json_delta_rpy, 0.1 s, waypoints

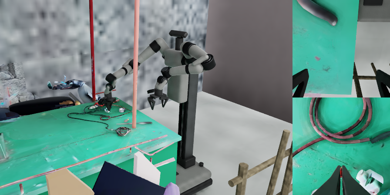R 515 -175 52, -2 3 -100, 50 -87 -3, 2. L 310 172 141, 3 0 -100, -100 1 -3, 89. Camera 1312 1494 817, -53 -78 -34, -83 56 0

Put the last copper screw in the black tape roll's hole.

{"right": {"position": {"x": 5.5, "y": -6.2, "z": 16.0}, "rotation": {"roll": -1.3, "pitch": -1.4, "yaw": -0.5}, "grip": 0.01}, "left": {"position": {"x": -1.7, "y": 1.1, "z": -2.0}}}
